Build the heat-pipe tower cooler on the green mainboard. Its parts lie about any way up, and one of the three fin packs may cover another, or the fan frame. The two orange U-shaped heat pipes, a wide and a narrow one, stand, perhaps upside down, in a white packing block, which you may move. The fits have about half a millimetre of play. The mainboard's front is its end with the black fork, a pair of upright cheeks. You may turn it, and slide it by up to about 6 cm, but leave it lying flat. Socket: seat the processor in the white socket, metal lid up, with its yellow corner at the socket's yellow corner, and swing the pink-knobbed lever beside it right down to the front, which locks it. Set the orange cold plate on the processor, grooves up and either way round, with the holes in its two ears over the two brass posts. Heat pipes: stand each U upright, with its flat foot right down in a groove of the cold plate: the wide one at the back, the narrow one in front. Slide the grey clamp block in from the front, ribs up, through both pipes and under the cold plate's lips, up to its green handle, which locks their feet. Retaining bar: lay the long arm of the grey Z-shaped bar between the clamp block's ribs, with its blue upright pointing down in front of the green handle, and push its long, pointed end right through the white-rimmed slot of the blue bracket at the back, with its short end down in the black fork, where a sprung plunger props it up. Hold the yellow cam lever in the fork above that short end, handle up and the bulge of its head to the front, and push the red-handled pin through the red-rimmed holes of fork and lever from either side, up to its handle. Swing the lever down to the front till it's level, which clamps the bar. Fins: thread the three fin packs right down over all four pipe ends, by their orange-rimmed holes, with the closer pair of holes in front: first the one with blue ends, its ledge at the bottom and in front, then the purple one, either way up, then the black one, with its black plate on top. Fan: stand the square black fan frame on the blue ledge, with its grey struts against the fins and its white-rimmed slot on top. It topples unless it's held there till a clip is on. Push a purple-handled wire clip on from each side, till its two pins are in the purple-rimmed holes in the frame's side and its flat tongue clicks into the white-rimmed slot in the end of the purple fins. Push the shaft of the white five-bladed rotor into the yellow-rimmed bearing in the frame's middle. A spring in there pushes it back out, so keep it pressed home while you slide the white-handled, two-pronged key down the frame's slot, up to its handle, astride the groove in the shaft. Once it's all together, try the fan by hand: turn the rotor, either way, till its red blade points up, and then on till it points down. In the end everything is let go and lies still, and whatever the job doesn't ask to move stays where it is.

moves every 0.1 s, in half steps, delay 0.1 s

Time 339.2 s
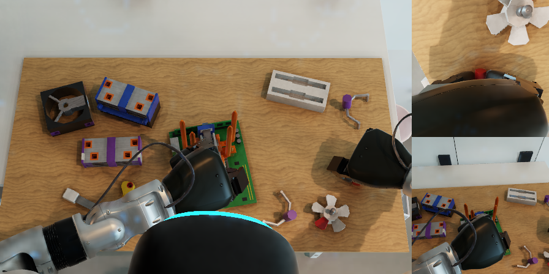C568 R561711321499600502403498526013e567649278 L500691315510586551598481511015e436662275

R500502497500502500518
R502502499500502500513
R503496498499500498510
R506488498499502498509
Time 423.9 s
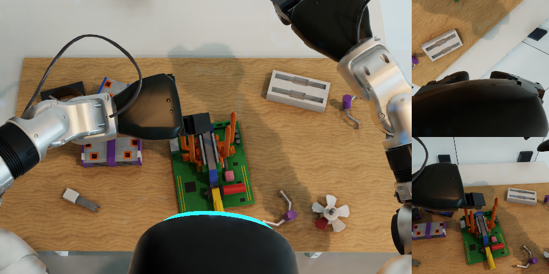C568 R529652356479589541425458551027e563645285 L484677330514596526599486500077e431633289

L458496556497456505506
L461494557497454505505
L466494553498454507505
L467496549498452507500e505514503
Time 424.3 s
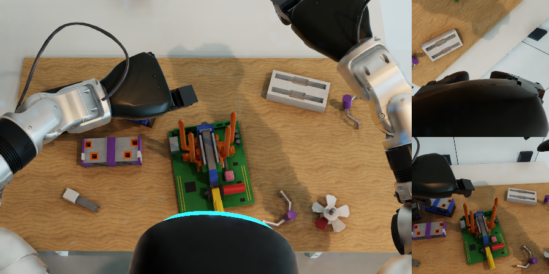C568 R529652356479589541425458551027e563645285 L477677339501597524596492527081e432633289

L469498545498452507500e505518503
L471500544497452505500
L472500542498452507500
L472506538498452507500
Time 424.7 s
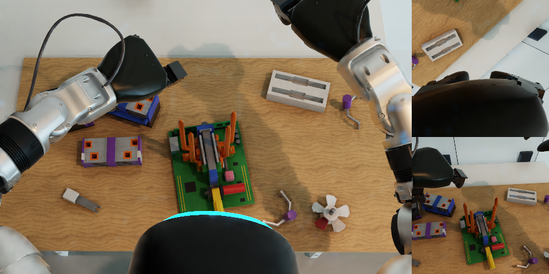C568 R529652356479589541425458551027e563645285 L473679345491598520585498552081e433636290

L472512532498452507500
L472514530498452507500
L476518527496452508500
L477520526497452510500
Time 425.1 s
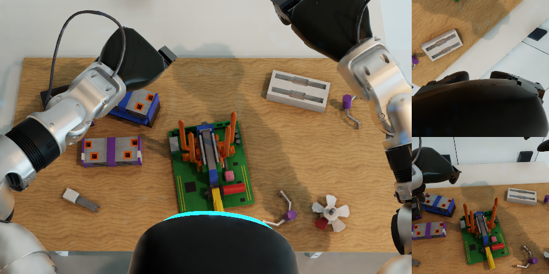C568 R529652356479589541425458551027e563645285 L470681349483598514571502570081e436638292

L475524523497452510500
L473526521497452510500
L472526520499458511500
L471524518499464511500
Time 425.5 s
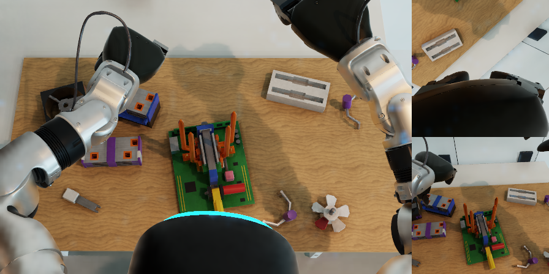C568 R529652356479589541425458551027e563645285 L468687352476597503547508588081e442642295

L473522514500470510500
L477516513502478509500
L479512509503486507500
L482510507502494506500
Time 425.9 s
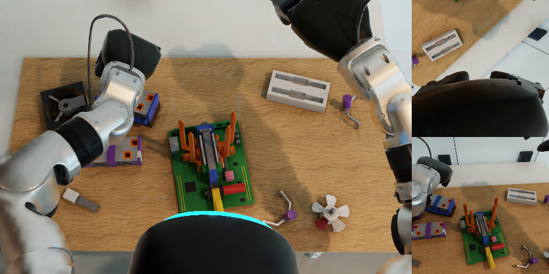C568 R529652356479589541425458551027e563645285 L466691354474597499535511593081e446645297

L487510506502496506500
L489510506504498505500
L488512504
L491506505
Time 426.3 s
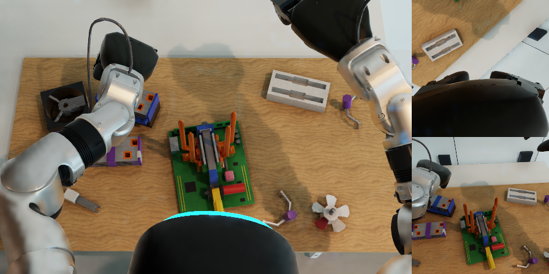C568 R529652356479589541425458551027e563645285 L465694354473596498533511594081e447646297

L494500505
L494498505
L494498505
L495498504
L495498504
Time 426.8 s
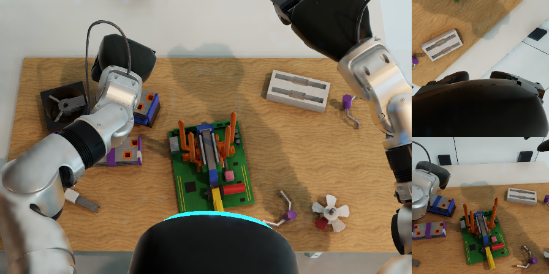C568 R529652356479589541425458551027e563645285 L464694354473596498532511594081e447647297

L495498504
L495498504
hold
hold
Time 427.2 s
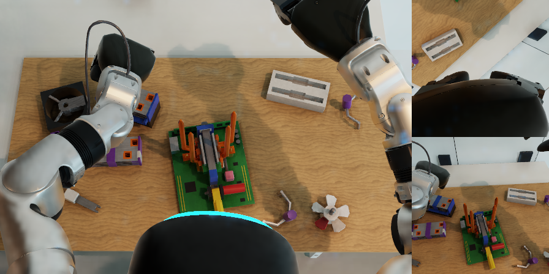C568 R529652356479589541425458551027e563645285 L464694354472596499532511594081e447647297

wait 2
L500504500
L497510500
L497516500
L495520497
L495514497
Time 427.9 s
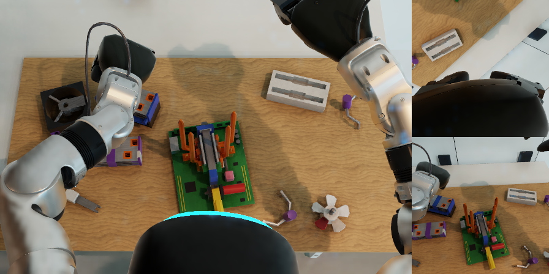C568 R529652356479589541425458551027e563645285 L464696354472596500533510594081e448647296

L496514495
L495516497
L498516497
L496514498
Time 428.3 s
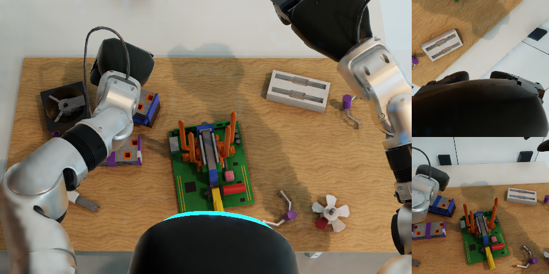C568 R529652356479589541425458551027e563645285 L463697354471596500533510594081e448648296

L495516497
L496516495
L496512495497500500460
L499508496497500500460
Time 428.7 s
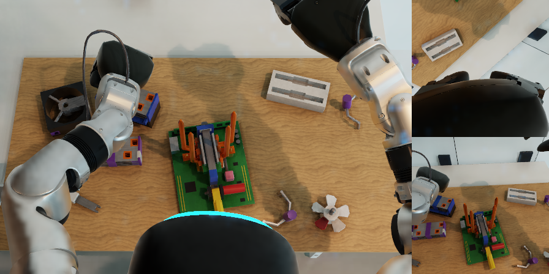C568 R529652356479589541425458551027e563645285 L462699354471596500533510594075e449649296

L499506496497500500460
L499504496497500500460
L499504496499500498460
L499504496499498498463
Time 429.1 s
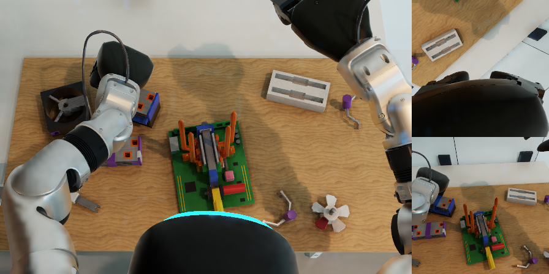C568 R529652356479589541425458551027e563645285 L462699354471596500533510594042e449649296

L500504497499498498463
L500504497497498500463
L499504498
L500502497
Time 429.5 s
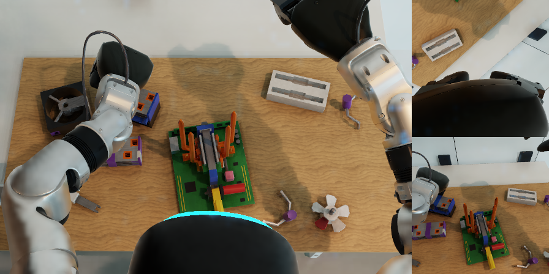C568 R529652356479589541425458551027e563645285 L462699354471596500533510594042e449649296

L502502496
L502502496
hold
R499500498
R497498500
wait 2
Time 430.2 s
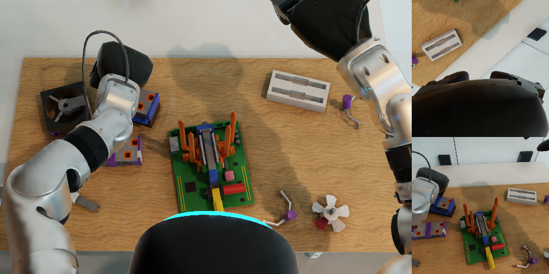C568 R529651355479589541425458551027e563645285 L462699354471596500532510594042e448649296

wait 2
L500490500
L500478500
L516444500499500498490
L531414503499498496490
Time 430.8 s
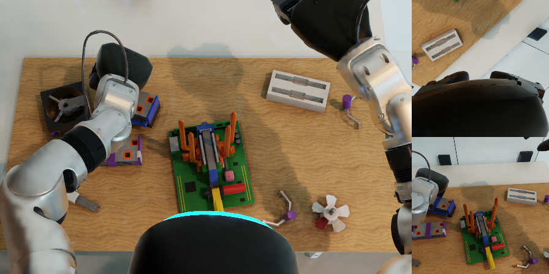C568 R529651355479589541425458552027e563645285 L462698353471596496532514594042e448648296

L561406505497494493490
L582420501491490492490
L591428492488486492490
L587430484488484494490
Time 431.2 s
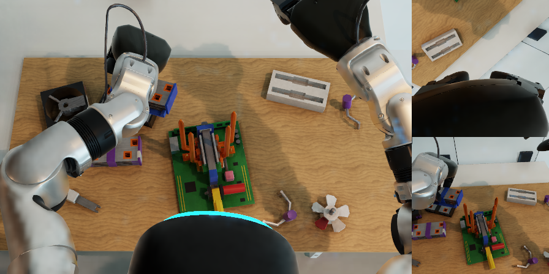C568 R529651355479589541425458552027e563645285 L475684351475596486529521593042e452641300

L577430472486480498490
L577430464484480502490
L565428456485476507490
L558428448487476510490
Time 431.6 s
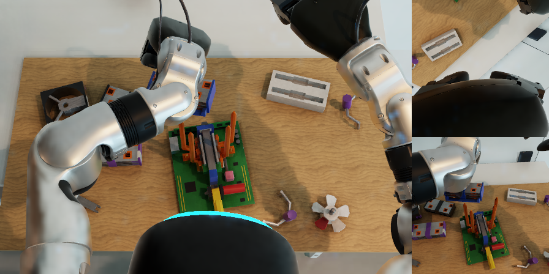C568 R529651355479589541425458552027e563645285 L490673343476593472520533592042e463634303

L548428441490470513490
L544428437491468515490
L529446453496476511490
L516464472501482507490
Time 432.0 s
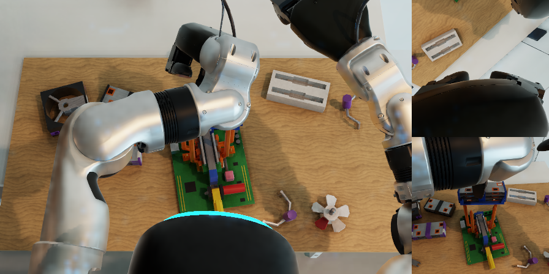C568 R529651355479589541425458552027e563645285 L499662331473587459503543590042e472625304

L505482493504490502490
L505486503507496502490
L502488509508498501490e507486497
L502488509508498501490
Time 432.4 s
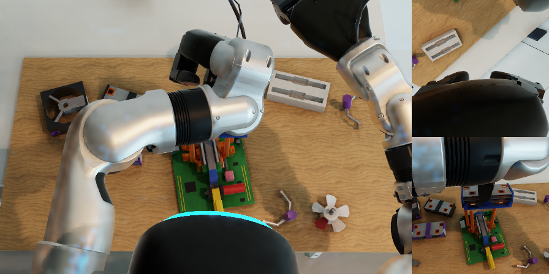C568 R529651355479589541425458552027e563645285 L499661329473586456498545589042e474623303

L502490509509498498490
L502492512509500498490
L502490509507502499490
L501492507
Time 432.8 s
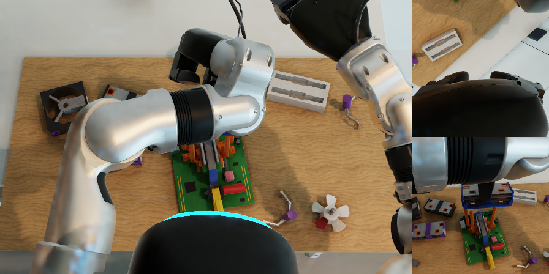C568 R529651355479589541425458551027e563645285 L499660330474587458498543590042e475622303

L501494504
hold
hold
hold
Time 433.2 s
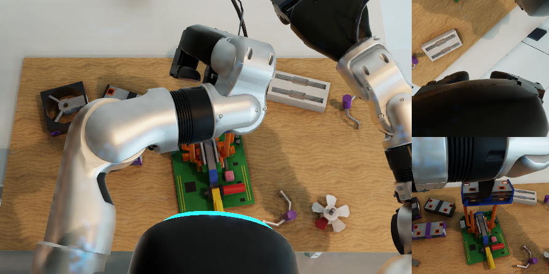C568 R529651355479589541425458551027e563645285 L499659330474587459498542591042e475621303

hold
R506498495510500515540
R513496490520498528540
R517490486526496536540
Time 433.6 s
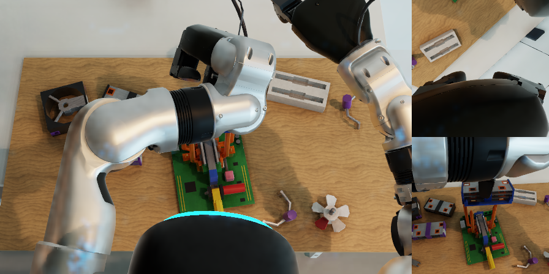C568 R529652355475587543427454550041e563647283 L499659330474587459498542591042e475621303

R520482487530496538536
R520482487528496539527
R520482487528496539519
R520484487528496539513
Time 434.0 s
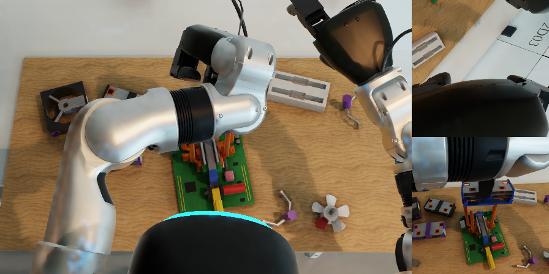C568 R533650353454568557441429538074e565653277 L499659330474587459498542591042e475621303

R520488487526496538509
R519490485524494540507
R519492482524492540506
R519494482522492541505
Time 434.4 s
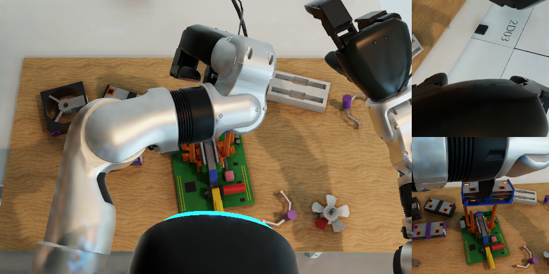C568 R536647351439546565459412523079e565656275 L499659330474587459498542591042e475621303

R519496482522490541505
R519496482520488541500
R519498479517486540500
R517496479515484542500
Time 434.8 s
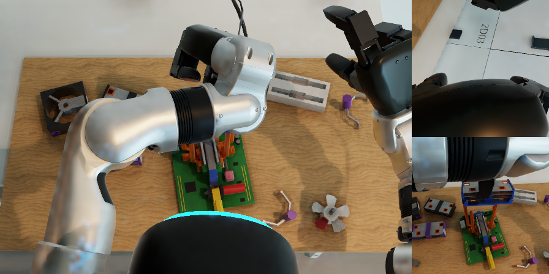C568 R538646348428524565478403511079e563657275 L499659330474587459498542591042e475621303

R515496478511480542500
R511498476505478542500
R510502474500474541500
R504504473490472536500
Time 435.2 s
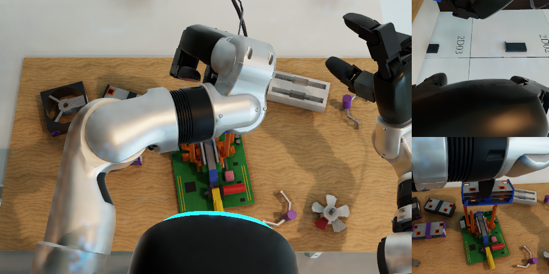C568 R541645344417498556505400503079e561658278 L499659330474587459498542591042e475621303

R504504473482472532500
R497504474474472526500
R493502475469474519500
R488500479464476513500
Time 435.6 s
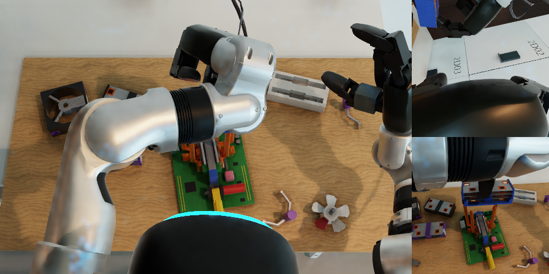C568 R541646340410491543519404519079e561659276 L499659330474587459498542591042e475621303

R486500483461478508500
R483502485458480505500
R480506485456482502500
R479508486453484499500
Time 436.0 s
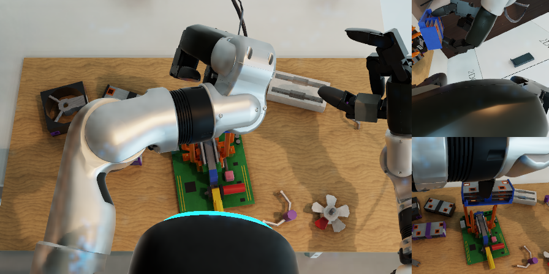C568 R539646338407497536518410540079e565660269 L499659330474587459498542591042e475621303

R478510489453486496500
R478512489453488496500
R480514491452490495500
R480516491451492493500
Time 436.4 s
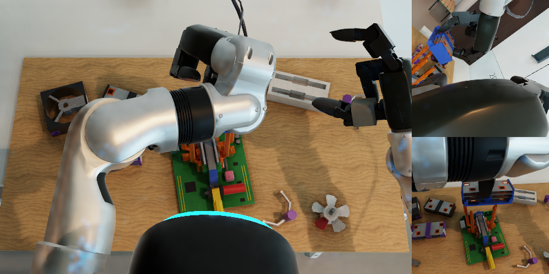C568 R535646336404510526510426566079e571655265 L499659330474587459498542591042e475621303

R480518491451494490500
R480516491453494492500
R480516491453496489500
R483516491453496489500
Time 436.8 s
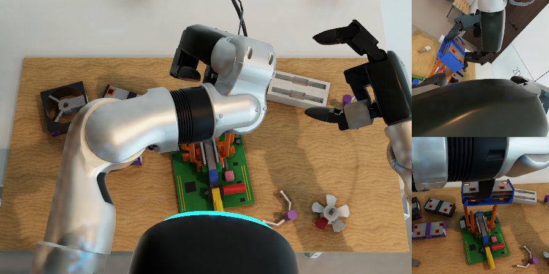C568 R531648335404522518503446584079e574649265 L499659330474587459498542591042e475621303

R483518491452498487500
R484520492450500489500
R485520491452500487500
R487524493450502486500
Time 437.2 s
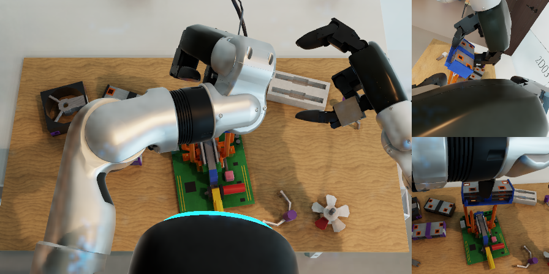C568 R527649334406532508498470595079e575643269 L499659330474587459498542591042e475621303

R487524493450502486500
R488524494450504486500
R489526493449504487500
R491526495448506486500
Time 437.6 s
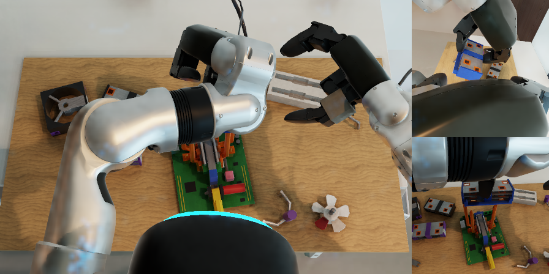C568 R523650334409540499496492600079e573639276 L499659330474587459498542591042e475621303

R488528494449506484500
R486528496453508486500
R489528496460508488500
R492524496467506491500
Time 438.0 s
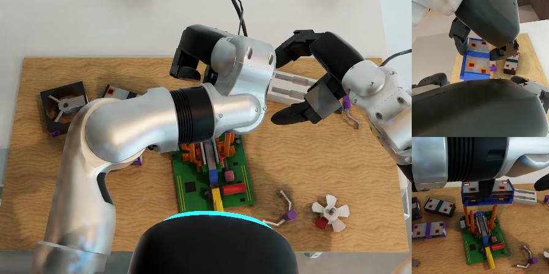C568 R519653332412546487497522597079e567634284 L499659330474587459498542591042e475621303

R499518498478506492500
R499516498488504497500
R494514499494504499500
R490510500
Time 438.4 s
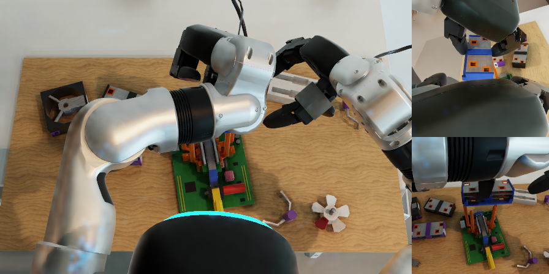C568 R517655332414548484499531595079e564633287 L499659330474587459498542591042e475621303

R490510500e495496504
R493510501497502500500e498492501
R496508498
R502506503
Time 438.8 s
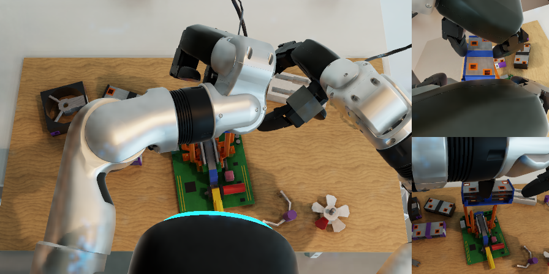C568 R515657331414548483499532595079e563632288 L499659330474587459498542591042e475621303

R502502503
R504502505
R504500505
R502500503
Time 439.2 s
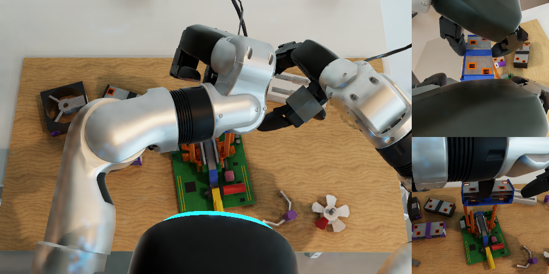C568 R515657331414548484500532595079e563632288 L499659330474587459498542591042e475621303

hold
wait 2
R494504499
R488506497
R481508495
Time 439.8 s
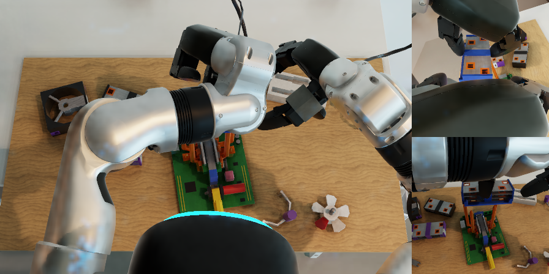C568 R515657332414548485501532595079e562633288 L499659330474587459498542591042e475621303

R479510493
R479512493
R482512494
R482512494e495500504
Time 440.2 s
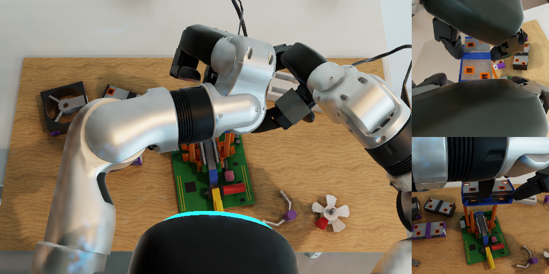C568 R512659331414548485501532595079e561634289 L499659330474587459498542591042e475621303

R482510494e497496502
R485510494
R486510496
R485508497
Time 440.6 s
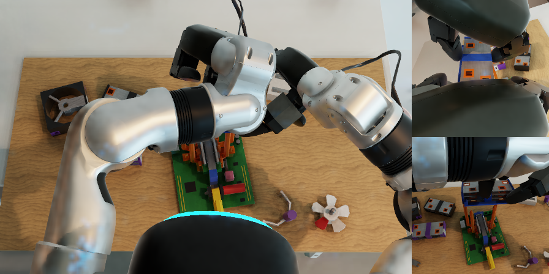C568 R509660331414548485501532595079e560635290 L499659330474587459498542591042e475621303

R485508494
R492506496499500498460
R498504497499500498460
R498502497500500500460
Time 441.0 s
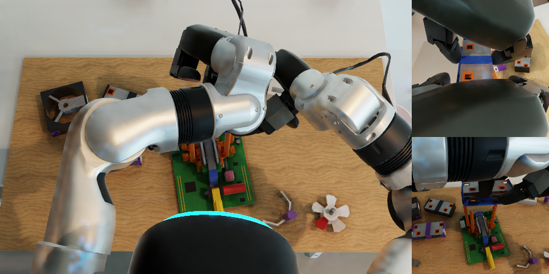C568 R507661330414549485501532595059e559635290 L499659330474587459498542591042e475621303

R498500497498500501460
R499500498500500500460e504494499
R500502500500500500461
R499502498500500500461
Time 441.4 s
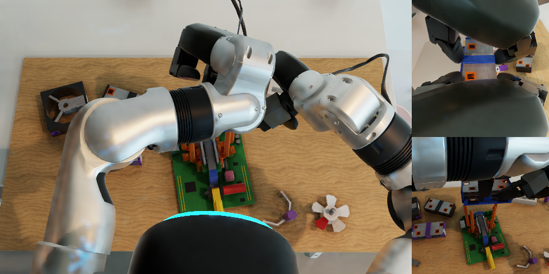C568 R507661330414548484501532595043e559635290 L499659331474588459498542591042e475621303

R500502500500500500461
hold
hold
hold
hold
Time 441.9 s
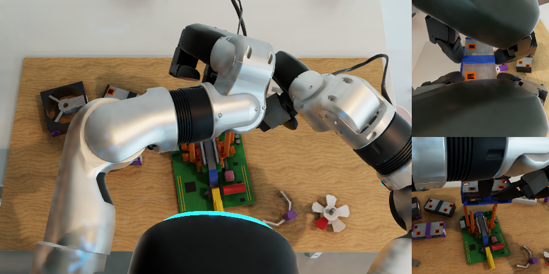C568 R507661330414548484501532595043e559635290 L499659331474587459498542591042e475621303

L502500499500500500537
L502500499500500500537
L502500499500500500527
L500500503503500500519
